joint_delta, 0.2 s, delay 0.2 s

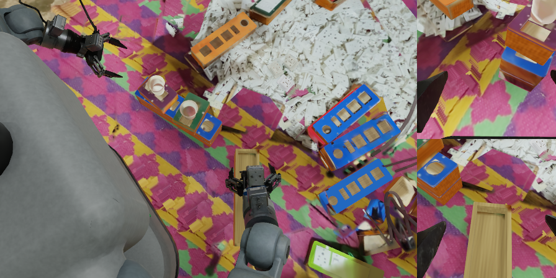R joints -77 42 4 108 9 -19 -26, 345 -120 183, 41 58 -70, 86 -50 10, 101. L joints 116 -47 -46 -87 -24 -18 40, 223 383 153, 61 -50 -61, -63 -78 0, 101. Camera 147 -193 1126, 15 21 -97, 82 -58 0

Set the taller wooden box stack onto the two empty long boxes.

R629545402436424489402500 L447520543579519440548500
